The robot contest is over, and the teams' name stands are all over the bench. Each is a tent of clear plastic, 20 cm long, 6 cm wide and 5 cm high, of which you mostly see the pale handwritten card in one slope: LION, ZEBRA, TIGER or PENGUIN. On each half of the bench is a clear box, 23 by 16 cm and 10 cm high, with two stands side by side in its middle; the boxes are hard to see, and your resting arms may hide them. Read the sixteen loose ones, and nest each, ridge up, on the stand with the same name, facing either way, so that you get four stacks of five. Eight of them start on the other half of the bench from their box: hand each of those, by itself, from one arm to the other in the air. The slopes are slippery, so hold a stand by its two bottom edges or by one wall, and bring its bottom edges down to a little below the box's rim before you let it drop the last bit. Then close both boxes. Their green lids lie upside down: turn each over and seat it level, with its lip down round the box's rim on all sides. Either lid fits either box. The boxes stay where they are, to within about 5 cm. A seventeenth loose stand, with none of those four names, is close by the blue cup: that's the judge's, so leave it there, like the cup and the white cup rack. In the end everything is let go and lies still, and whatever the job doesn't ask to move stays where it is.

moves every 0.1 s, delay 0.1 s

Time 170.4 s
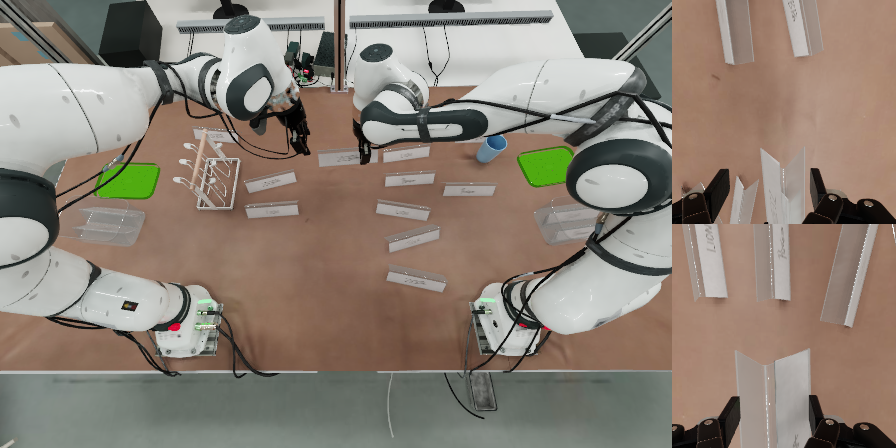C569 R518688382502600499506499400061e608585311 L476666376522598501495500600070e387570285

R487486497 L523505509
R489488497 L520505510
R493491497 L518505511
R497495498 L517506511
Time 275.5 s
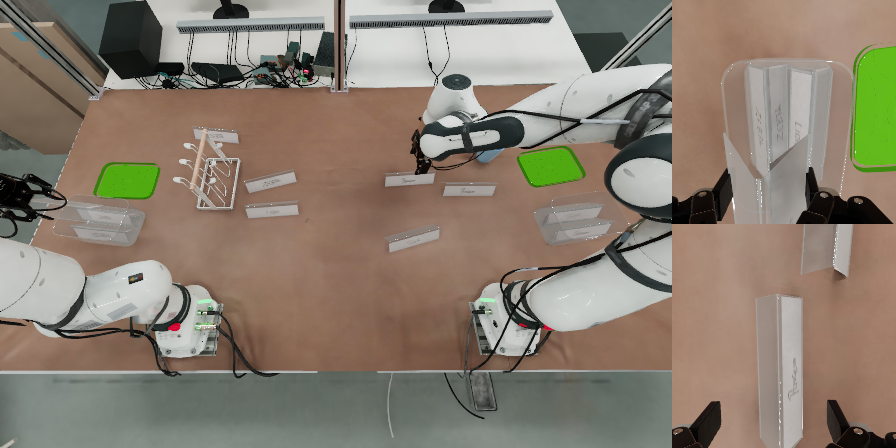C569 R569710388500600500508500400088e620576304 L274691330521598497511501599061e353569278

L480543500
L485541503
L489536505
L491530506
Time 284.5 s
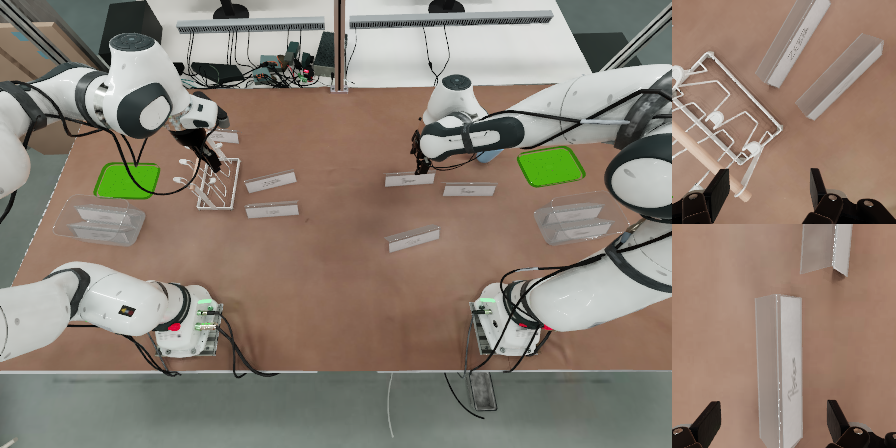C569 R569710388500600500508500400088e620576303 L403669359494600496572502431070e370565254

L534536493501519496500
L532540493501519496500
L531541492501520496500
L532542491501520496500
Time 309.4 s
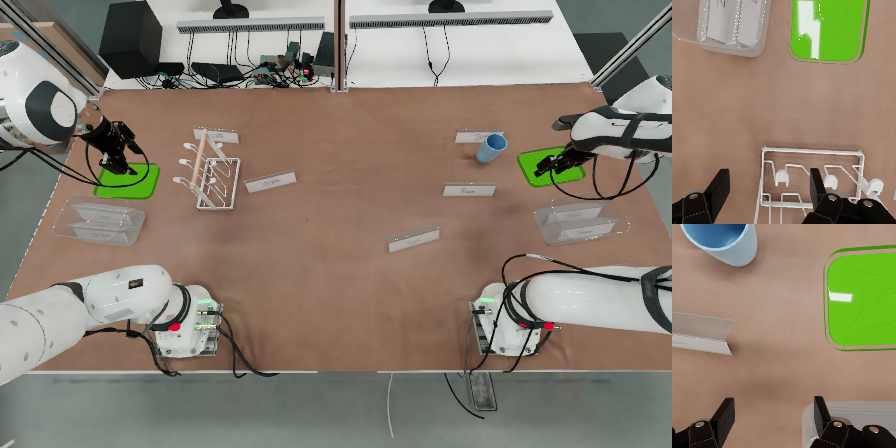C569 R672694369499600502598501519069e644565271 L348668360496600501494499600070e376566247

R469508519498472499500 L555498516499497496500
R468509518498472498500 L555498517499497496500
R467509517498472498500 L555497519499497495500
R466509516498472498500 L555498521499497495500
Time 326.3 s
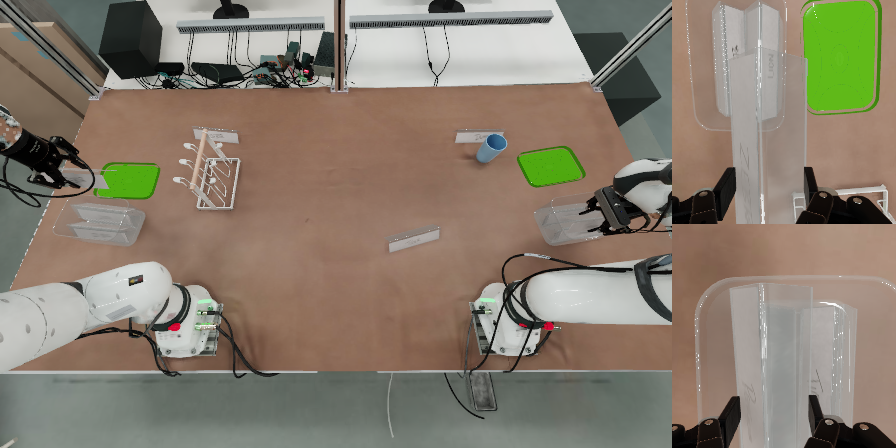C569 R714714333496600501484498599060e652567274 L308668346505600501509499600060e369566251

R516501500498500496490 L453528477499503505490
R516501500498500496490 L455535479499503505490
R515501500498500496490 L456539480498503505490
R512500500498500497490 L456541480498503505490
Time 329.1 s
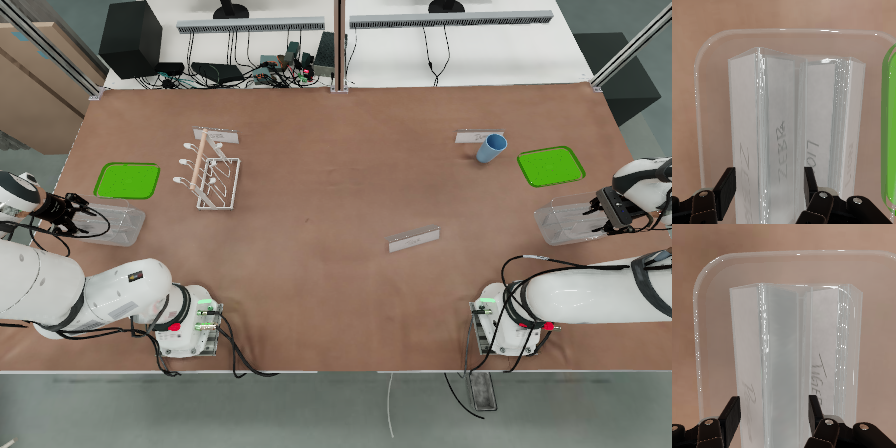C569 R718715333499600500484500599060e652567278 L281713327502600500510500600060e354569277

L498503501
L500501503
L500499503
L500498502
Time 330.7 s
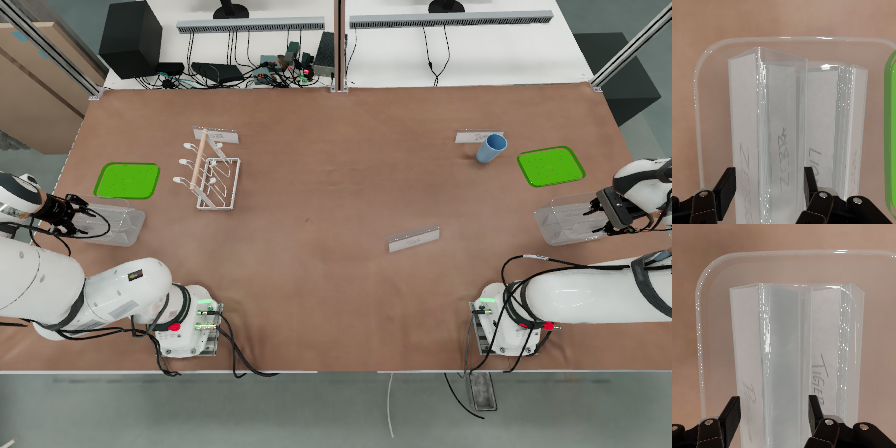C569 R718715332500600500484500599061e652567277 L280714327501600500511500599062e353569278

R500500501500500500507 L501500500500500500507
hold
hold
hold
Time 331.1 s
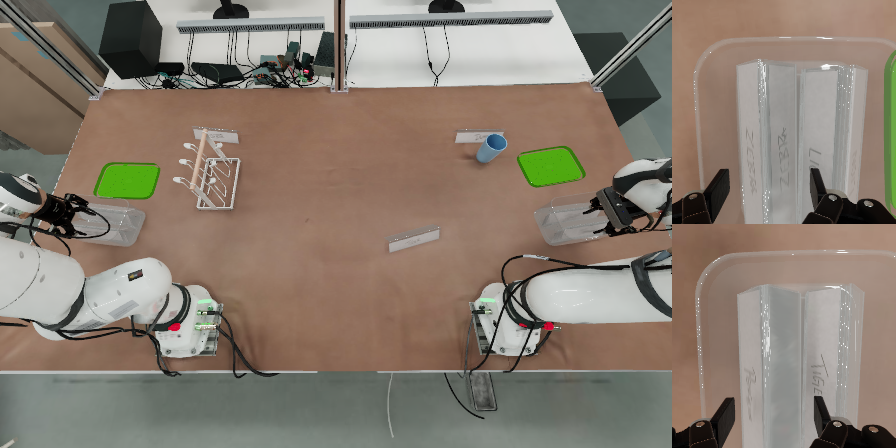C569 R718715333500600500484500599069e652567277 L280714327501600500511500599071e353569278

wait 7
R501485500 L501491499
R501471500 L501482499
R496458504 L502468502
R492450508 L503457503
R482452512503499502500 L505453509
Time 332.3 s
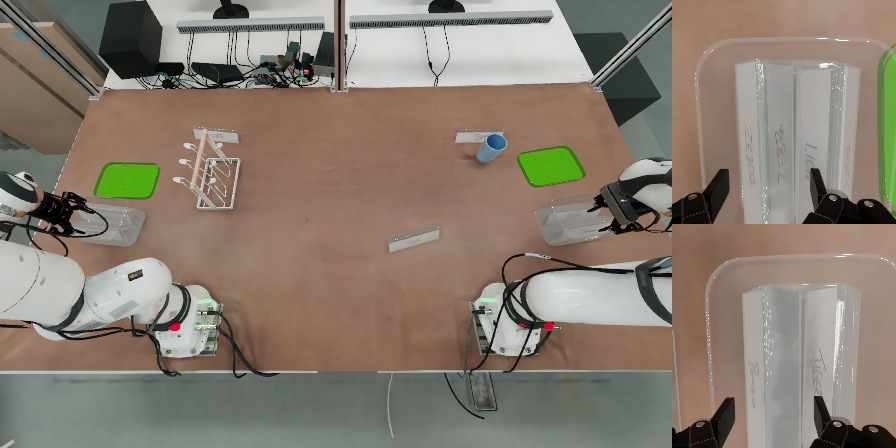C569 R718709333501600497484503599069e652566270 L280710328502600501511499599071e354568275

R474458515502498501500 L509454515
R466472517 L514465524
R460485519500497500500 L517476530497500502500
R457496518499497500500 L518488533497500502500
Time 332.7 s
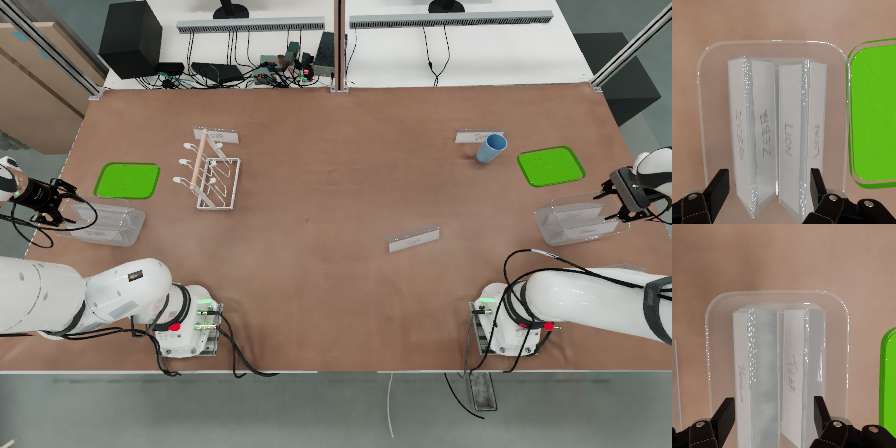C569 R712696339500600501483499599069e651566256 L284698334503600503511497599071e359567268

R455503517498497500500 L518496535496500502500
R454504517498497500500 L518499535496500502500
R453504518498497501500 L517501535496499502500
R452503519 L516503536496499501500
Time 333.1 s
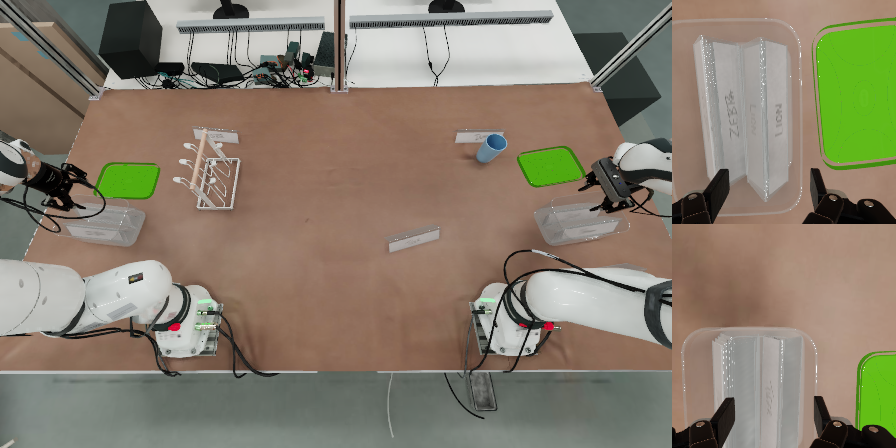C569 R700695345501600500481500598069e650566254 L291695345502600503513496599071e360566269

R451503519 L515504538496498501500
R449502517500498502500 L516505539496498501500
R447502516 L517505541497498501500
R446503515500498503500 L519506541497498500500
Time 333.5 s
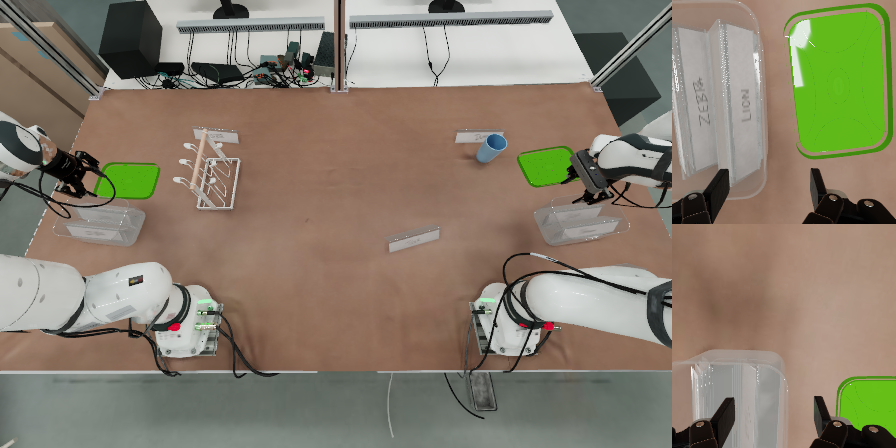C569 R688695352502600500479501598069e649566256 L298694356501600502514498599071e361567273

R445503514500498503500 L519506541498498500500
R444503512500498503500 L520505541498497500500
R444503510500498503500 L520505541498497500500
R443504508500499503500 L521505541497497500500
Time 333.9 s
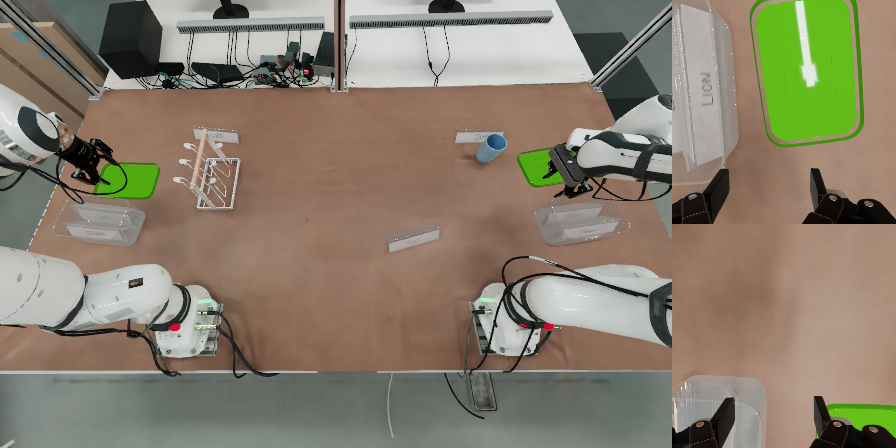C569 R674695357503600500477501597069e648566257 L305694367500600502514498599071e361568279

R443504506500499503500 L521505541497498500500
R443504503500499503500 L521506541497498500500
R443504502500498503500 L522506541498498500500
R443504499500498503500 L522507540498498500500
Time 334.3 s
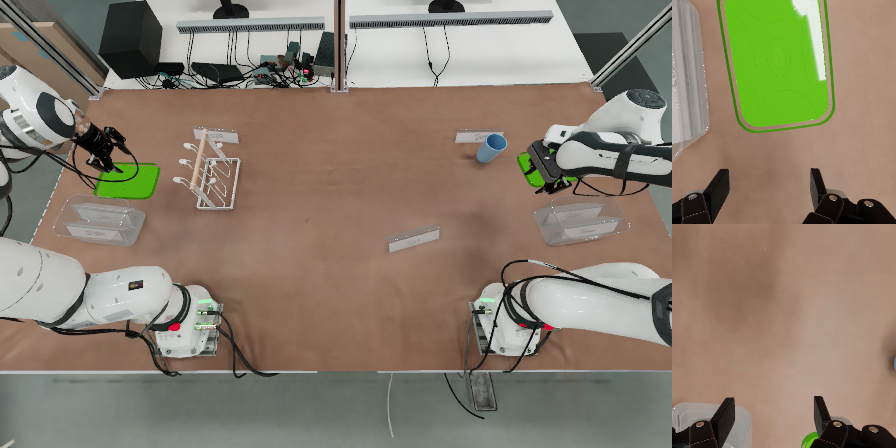C569 R660695360503600500476501597069e647565258 L313694379501600502514498599071e362569285

R443504498500498503500 L523507540498497500500
R443504496500499503500 L523506540498497500500
R443504494500499503500 L524506540497497500500
R444504492500499503500 L524506540497498500500
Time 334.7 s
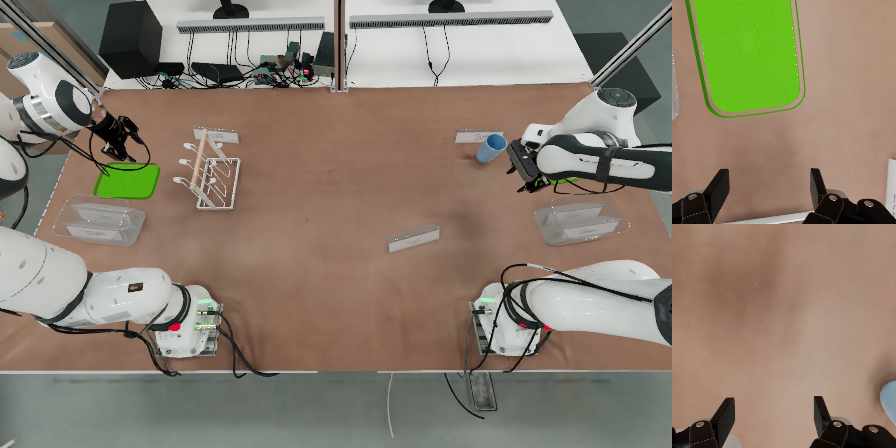C569 R645695361503600500474501597069e646565258 L321694390501600502514498599071e363571291

R444504490499498503500 L524507541498498500500
R444504488499498503500 L524507541498498500500
R444504486499498503500 L525508540498497500500
R445504483499499503500 L525508539498497500500
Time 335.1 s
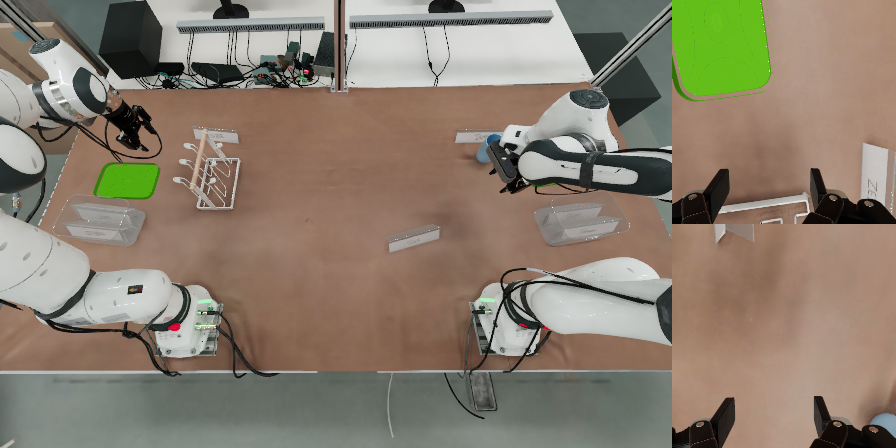C569 R630695360503600500473500596069e645565259 L330694401501600502515498599071e364574297

R446504481499500503500 L526508539498497501500
R447504479499500503500 L526508539498497501500
R448504477499500503500 L527508539498497501500
R449504475499500503500 L527508539497498500500
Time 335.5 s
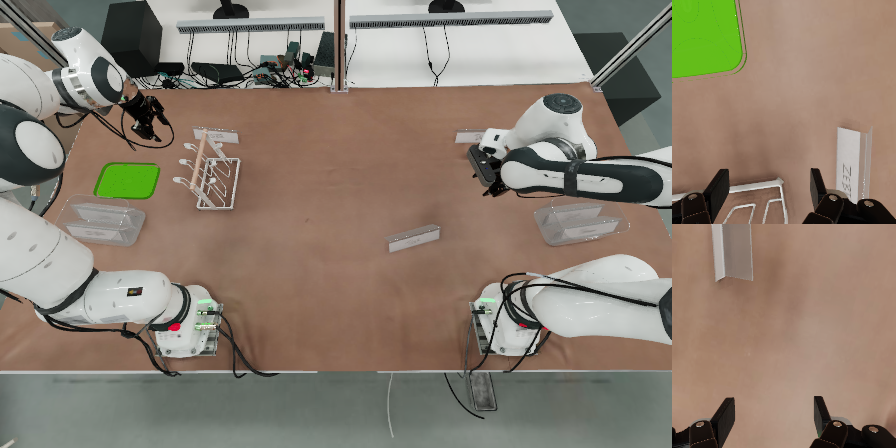C569 R616695357503600501472500596069e644565259 L339694411501600502514498599071e366578304

R450504473499500503500 L526508539497498500500
R451504471499500503500 L526508540498497500500
R452504470499500503500 L527509540498497501500
R453504468 L528510539498497501500
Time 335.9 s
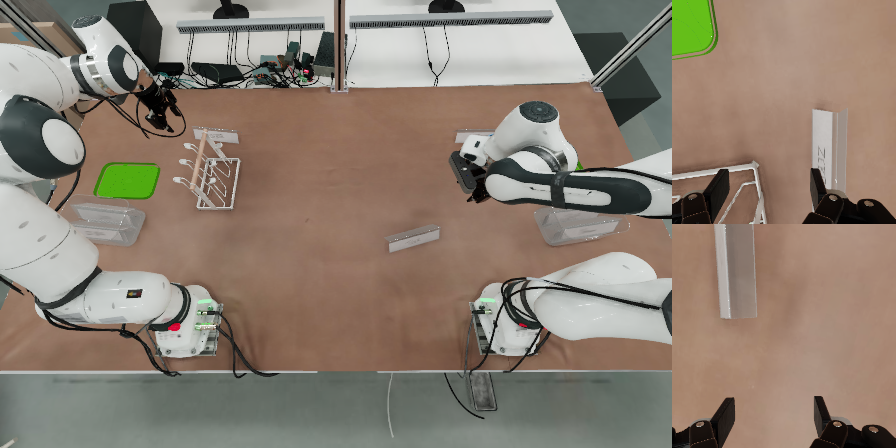C569 R602695351502600501472500596069e643565258 L348693421501600502514498599071e368582310

R454504467 L529510539498497501500
R456504465 L528515538498497501500
R457504464 L527520537498498501500
R458504463 L524529534498498501500
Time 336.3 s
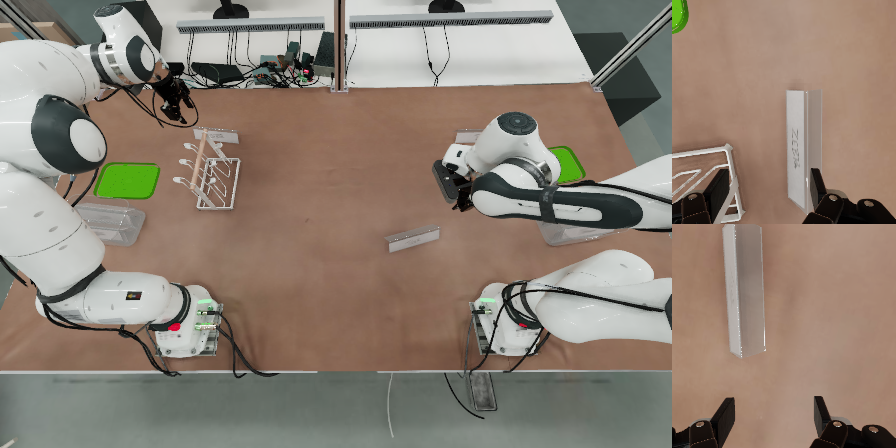C569 R589695344502600501472499596069e642565257 L358694431501600501514498599071e370588317

R458504462 L521536531498497501500
R459507462 L515540525498497501500
R460511462 L511541520498497501500
R466519467 L506534515499497501500
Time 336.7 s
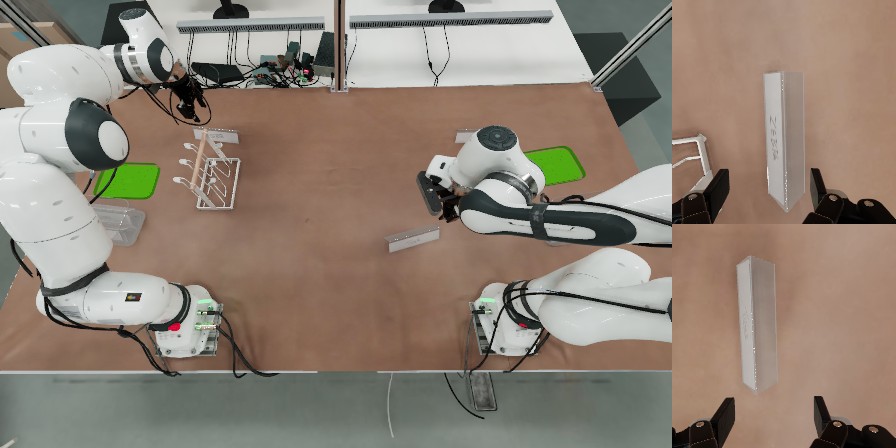C569 R577695335502600502472499596069e641565256 L365702438501600500515500599071e372595324

R472526472 L502527512
R479530477497500501500 L500520510
R485527484496500501500 L500514509
R488528487496500501500 L500510507
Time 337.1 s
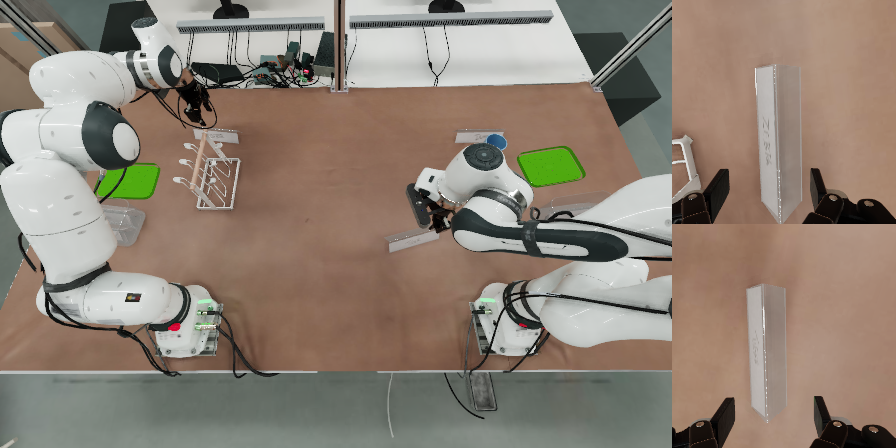C569 R571698328501600503472497596069e640565257 L366708440501600499514501599071e373599327

R489527490496500501500 L499509507
R490526489497500501500 L499509506
R491525489497501501500 L499510506
R491524488497501500500 L499510506
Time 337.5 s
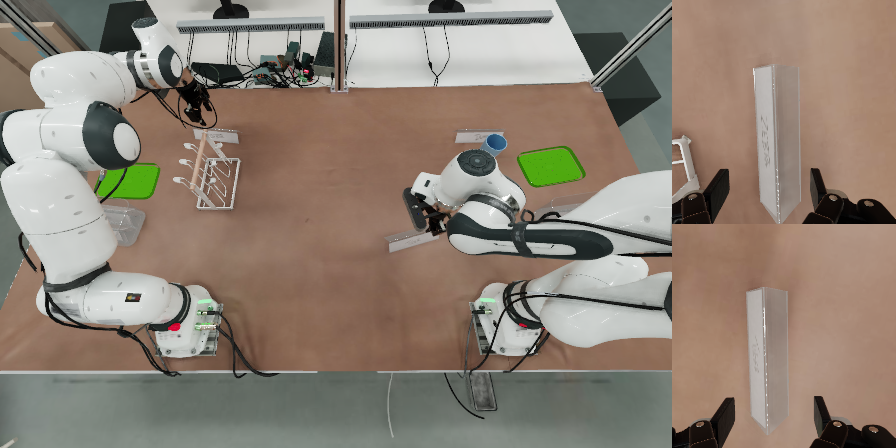C569 R569702328500600503472497596069e637565260 L366708440501600499514500599071e373600328

R492523488496500500500 L499509506
R492522489497500500500 L500507505
R493522490497500501500 L500504503
R493519490497500501500
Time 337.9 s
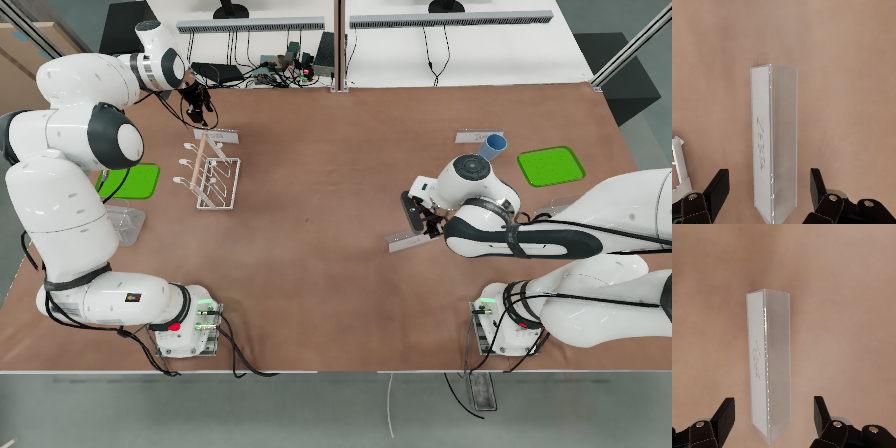C569 R569705327501600502472498596069e635565262 L366711441500600500512500599071e373601329

R494517490497500500500 L499498500
R494514490497500500500 L498497499
R494513491 L498498498
R494512491 L498499497
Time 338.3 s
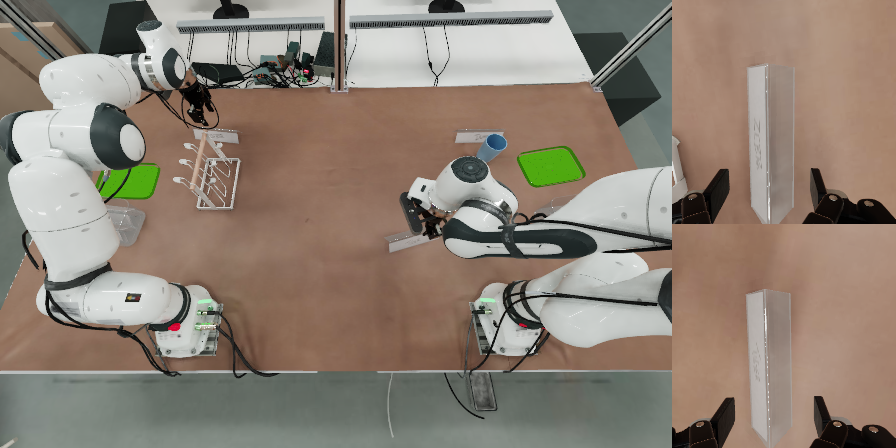C569 R569707327501600502472498596069e633565263 L366711442500600500512500599071e373602329

R494512492 L499499497
R495511492 L500499497
R497508495 L501499497
R499504498 L501499497
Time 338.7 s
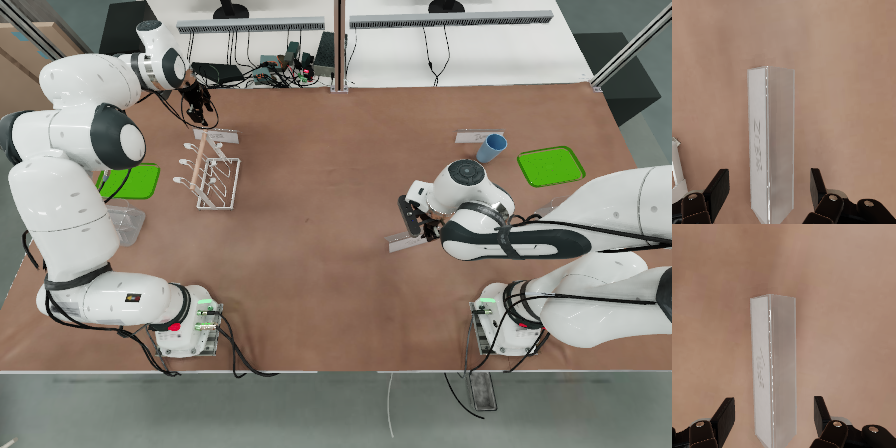C569 R567709325501600501472499596069e632565265 L366711442500600500512500599071e373602329

L500499497
R500498502 L500499497
R499497502 L500499497
R499497502 L500499497
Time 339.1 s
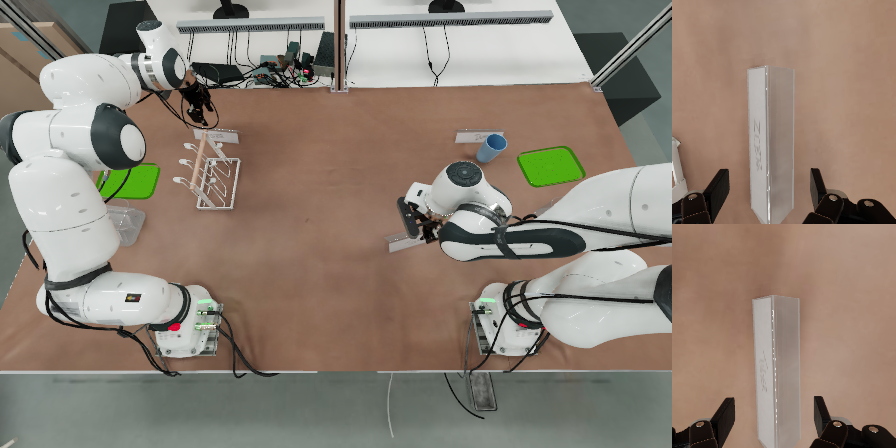C569 R567711324501600500472500596069e631565266 L366711442500600500512500599071e373602329

R499497501 L500499497
R500497501 L500499497
R500498500 L500499497
L500499498
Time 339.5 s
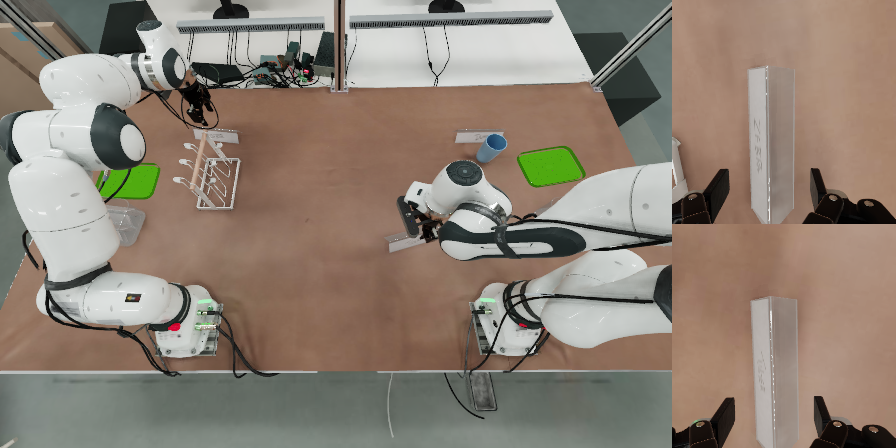C569 R567710324500600500473500596069e631565266 L366711442500600500512500599071e373602329

hold
hold
hold
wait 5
R502513499500500500519 L500515499500501499519
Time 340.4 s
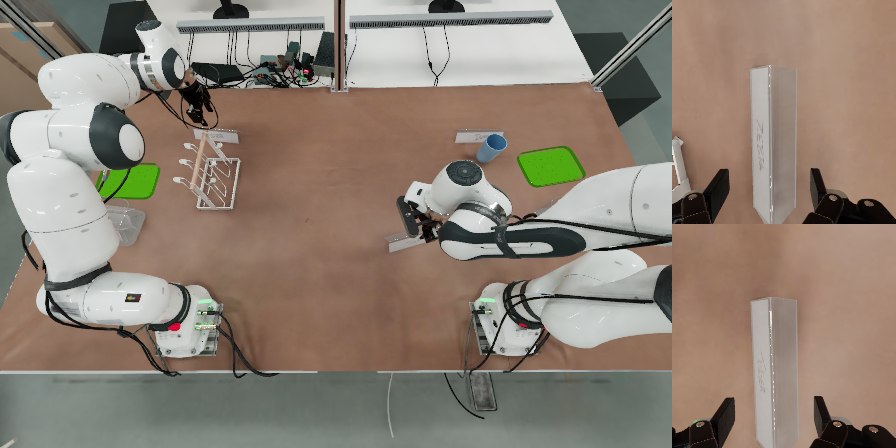C569 R567710324500600500472500596069e631565266 L366710442500600500512500599071e373602329

R502527497500500500519 L500529498500501499518
R502541497500500500519 L500541499500501500518
R502550497500500500508 L499547503501501500505
R501546498 L500541507
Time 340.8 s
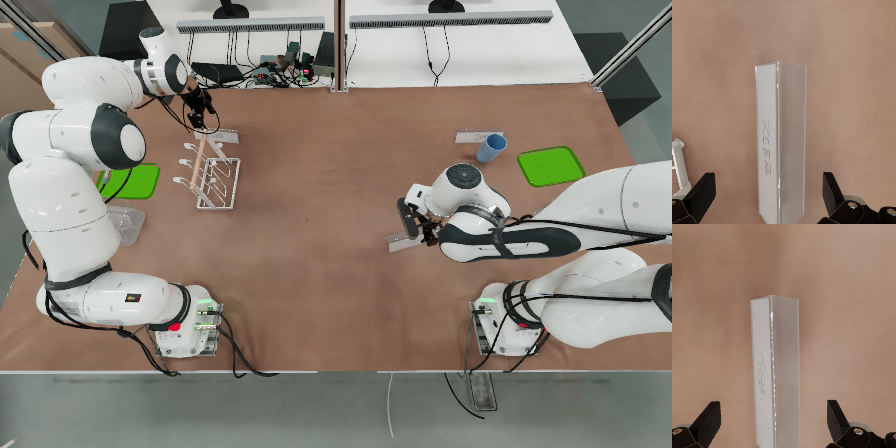C569 R567714324499600500472500596088e629565269 L366716439500600498512502599089e373603330

R500543499 L500536509
R500537501 L500529510
R499531503 L501524510503501500500
R499527504 L501521510503501500500
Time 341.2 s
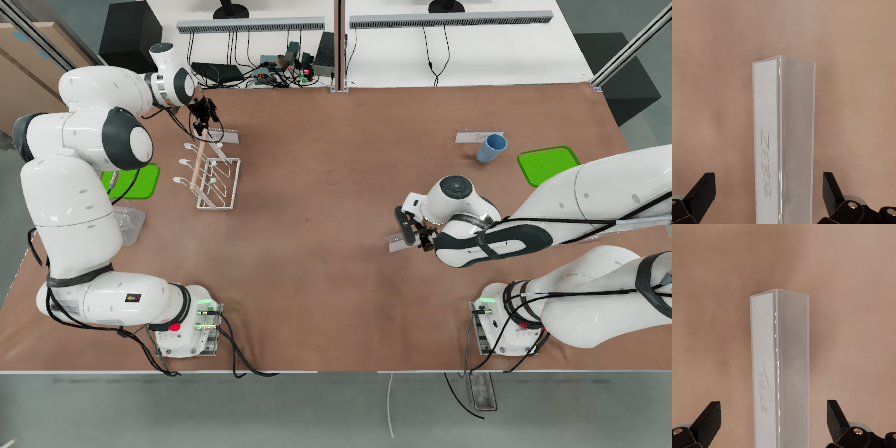C569 R568724322500600499472501596088e621567277 L366726438500600497512503599089e374607332

R499523505 L501519510
R499519505 L501515510
R498518504 L502515510
R498518504 L502514510
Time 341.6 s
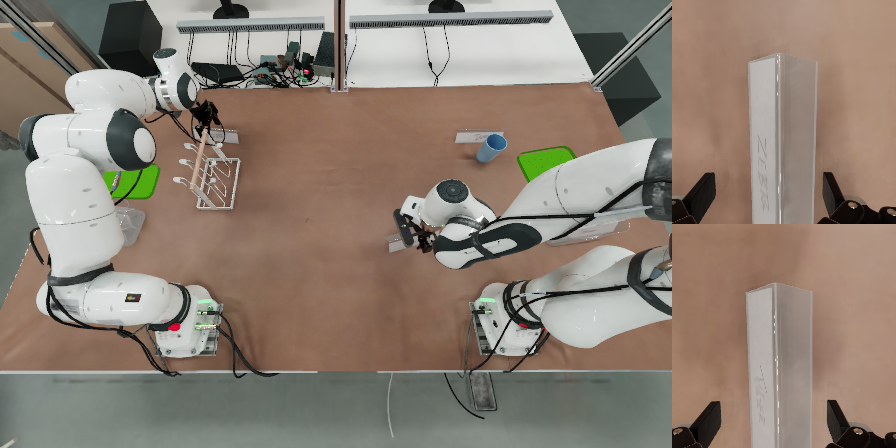C569 R568729322500600499472501596088e618568281 L365730438500600498512502599089e374609333

R498519503 L502515510
R498520503 L502516510
R498518502 L502515511
R497515502 L502512511
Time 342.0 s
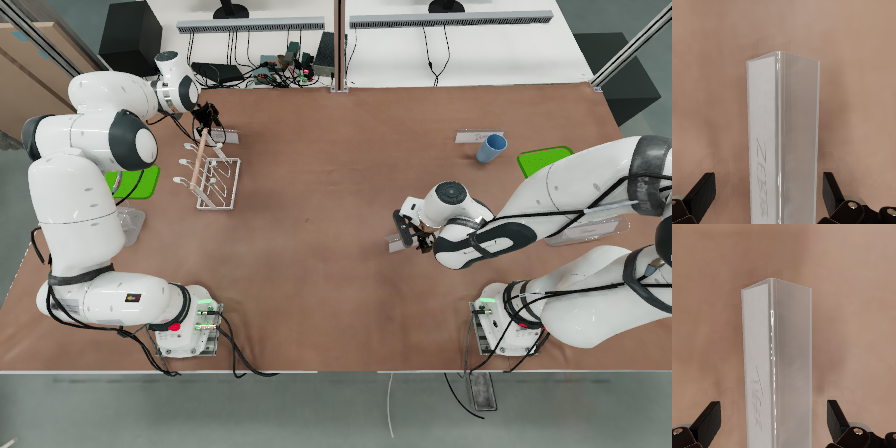C569 R568731323500600500472501596088e616569283 L365732438500600498512502599089e374610333

R497512501 L502509511
R496510501 L502507511
R497509501 L502507511
R497509501 L502507511
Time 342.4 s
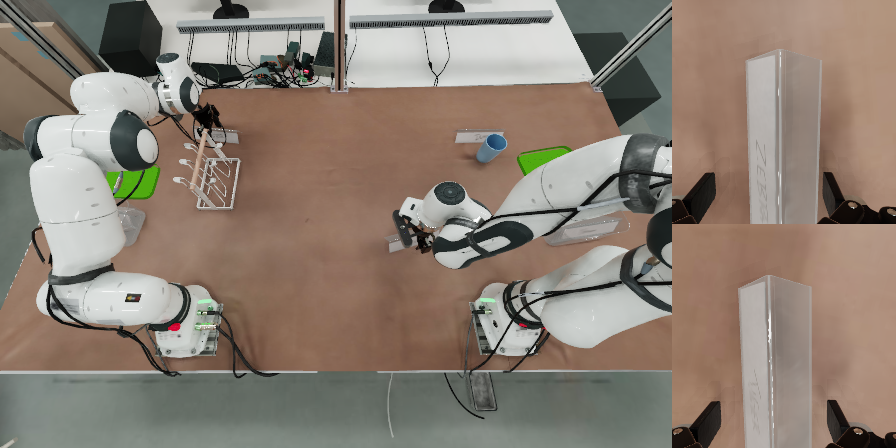C569 R568732323500600499472501596088e615570285 L365733438500600498512502599089e374610334

R498509501 L502506510
R499507501 L502505508
R500504501 L502503506
R500501502 L501501503
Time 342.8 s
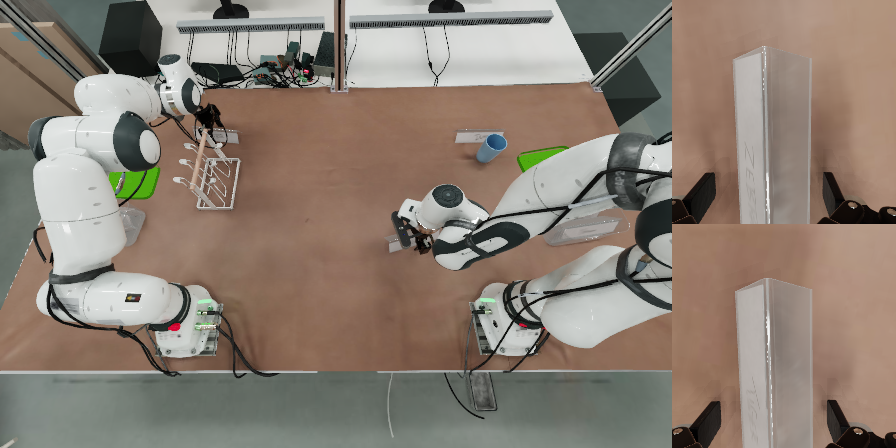C569 R567735323500600500472500596088e613571287 L366735440500600500513500599089e374612335

R501499502
R501498501
R501498500 L499498499
R500498499 L499499499
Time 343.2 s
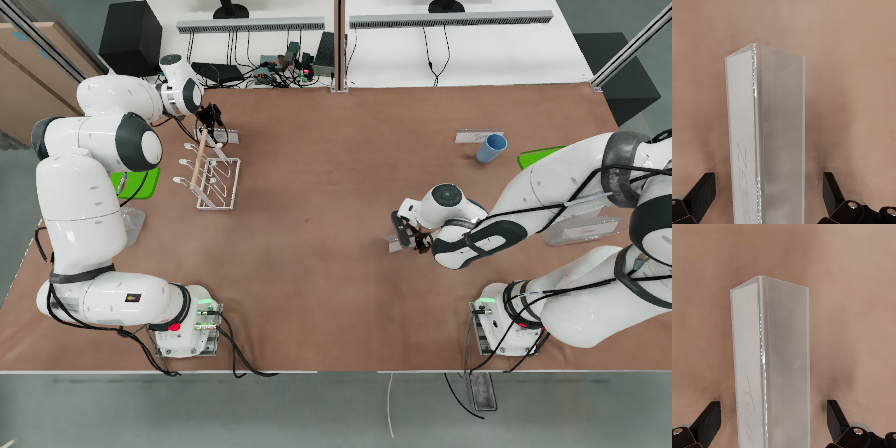C569 R567735324500600500473500596088e613571288 L366735441500600500513500599089e374613335

R500498499 L499499498
R500498499 L499499498
R500498499
R500498499 L500499498
R500498499 L501499498
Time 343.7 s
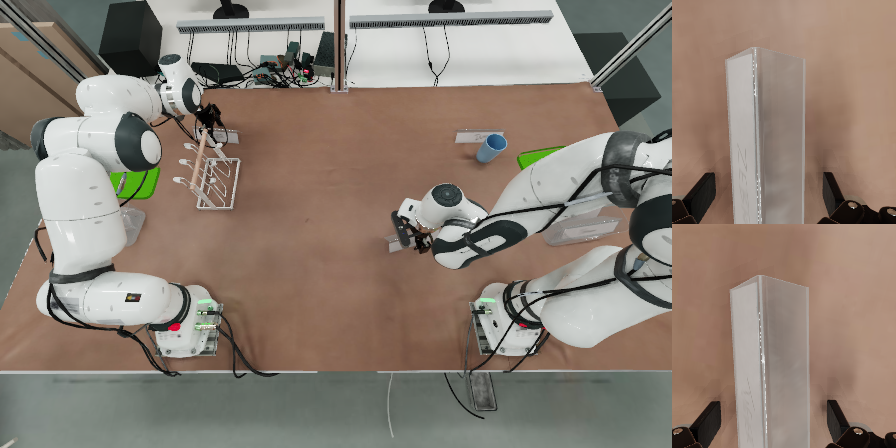C569 R567735324500600500472500596088e613571288 L366735441500600500513500599089e374613335

R500498499 L501499498
R500498499 L501499498
R500498499 L500499498
R500498499 L500499498
R501498499 L500499498
R501498499 L500499498
R501498500 L500499498
R501497500 L500499498
R501497499 L500499498
R502498499 L500499498
R503499498 L500499498
R503500498 L500499498
R503500498 L500500498
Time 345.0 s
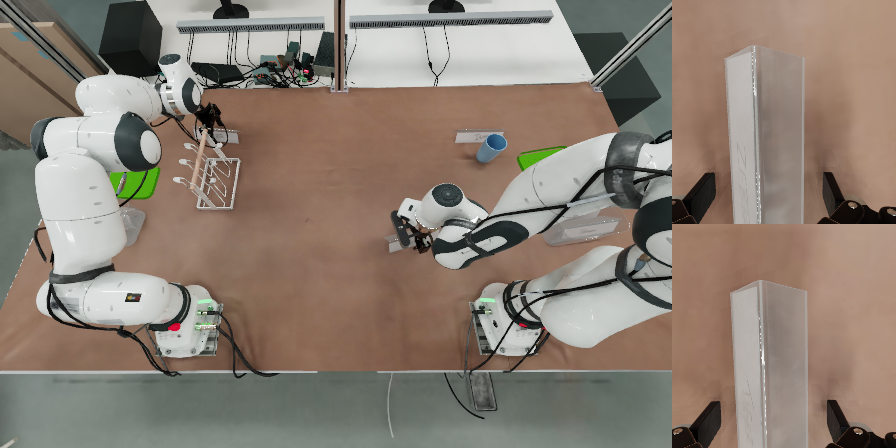C569 R567734324500600500472500596088e613571287 L366735441500600500513500599089e374613335

hold
hold
hold
hold
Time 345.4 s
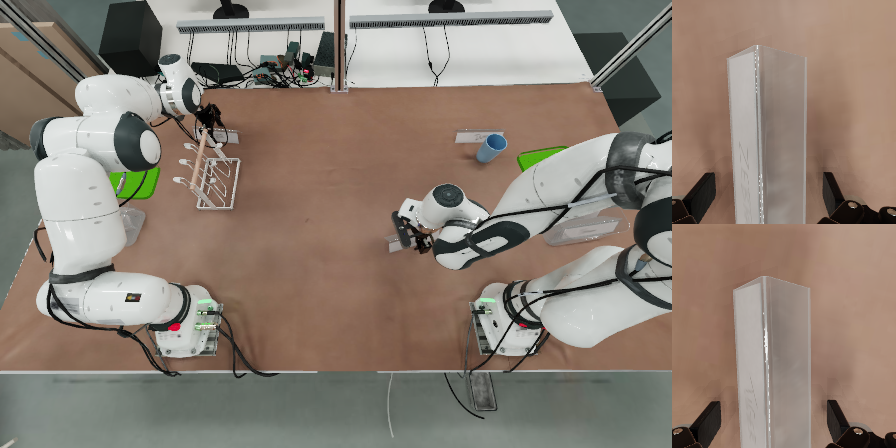C569 R568734323500600500472500596088e613571287 L366735441500600500513500599089e374612335

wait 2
R499500500500500500460 L500500500500500500460
R499500500500500500460 L500500500500500500460
R499500500500500500460 L500500500500500500460
R499500500500500500460 L500500500500500500460
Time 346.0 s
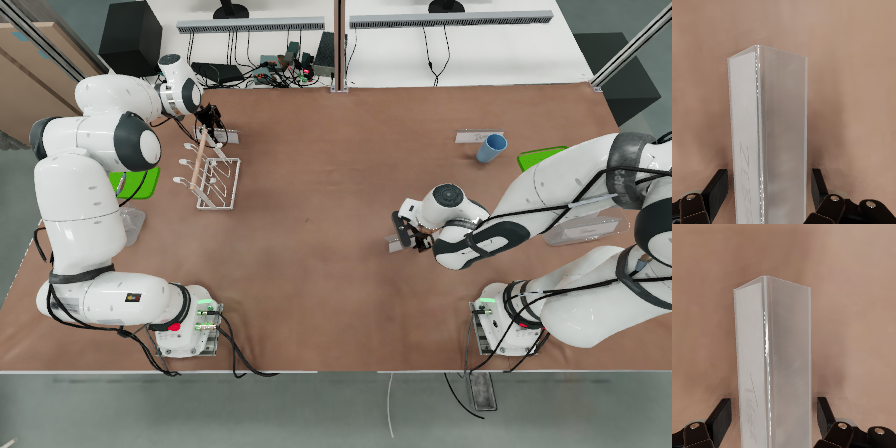C569 R568734323500600500472500596067e613571287 L366735441500600500513500599066e374612335

R499500500500500500460 L500500500500500500460
R499500500500500500460 L500500500500500500460
R499500500500500500460 L500500500500500500460
hold
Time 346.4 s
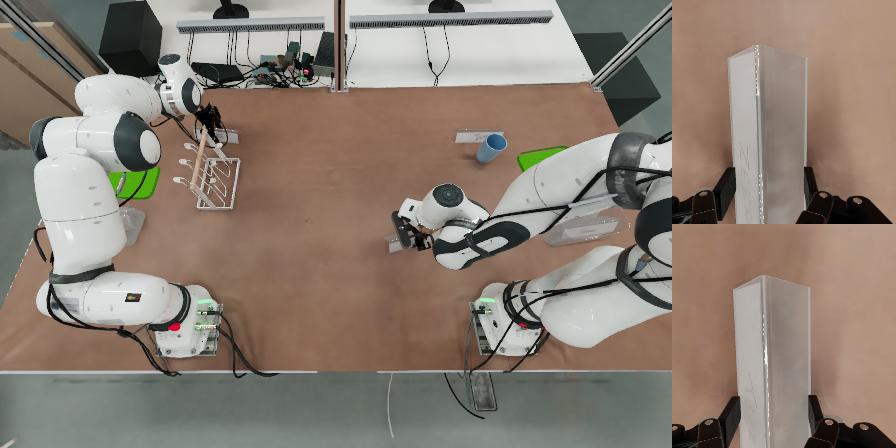C569 R568734323500600500472500596060e614571286 L366735441500600500513500599060e374612335

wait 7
R499478500 L500486500
R499457500 L500472500
R499436501 L499451500
R501423504 L499436500
R506419507501499502490 L494428497
